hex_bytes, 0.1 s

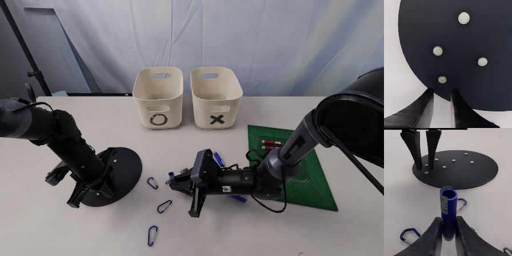R -41 439 263, -91 36 20, 22 2 97, 12. L -221 459 255, 25 97 -7, 22 1 98, 17. Camera 493, 0 68 74, 100 0 0

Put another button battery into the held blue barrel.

800800800800800800FFF80D7EE843800800800D14
